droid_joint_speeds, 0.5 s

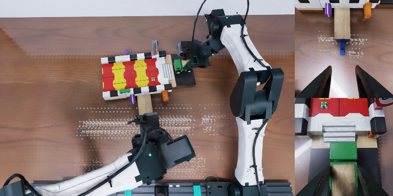R joints 7 144 129 -75 -37 -91, 472 -100 73, -6 60 -80, 99 12 1, 36. L joints -69 80 58 -58 -28 -73, 172 39 135, 51 6 -86, 12 -99 1, 40. Camera 54 30 794, 35 2 -93, 0 -100 -2

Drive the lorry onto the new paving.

[0.00, 0.00, 0.01, -0.01, 0.00, 0.00, 0.66, 0.00, 0.00, 0.00, 0.00, 0.00, 0.00, 0.56]
